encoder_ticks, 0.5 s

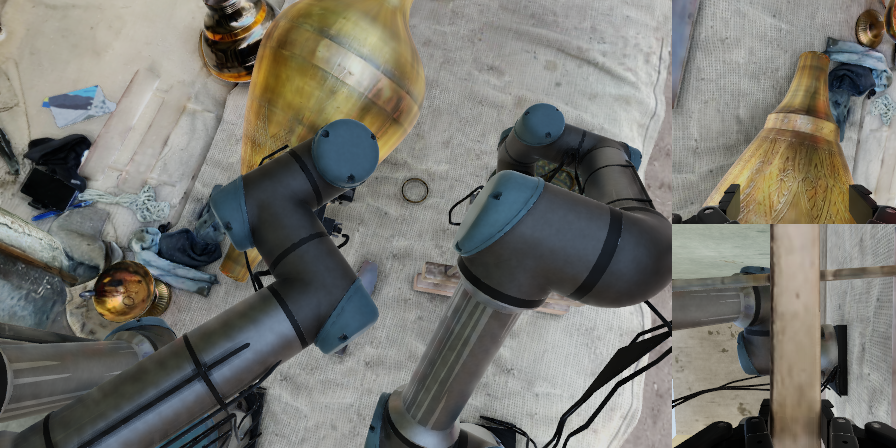R joints 73 -46 87 -41 -104 90, 336 -282 127, -100 5 0, 0 0 -100, 40. L joints 41 -100 110 -93 -69 -43, 425 111 272, 20 32 -93, 8 94 34, 87. Camera 131 -29 1030, 30 9 -95, 13 -99 -5
2875,1529,3041,1578,863,3076,40,2518,913,3298,985,1261,1557,87

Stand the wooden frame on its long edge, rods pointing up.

2876,1534,3034,1581,864,3076,66,2518,913,3298,985,1261,1557,87
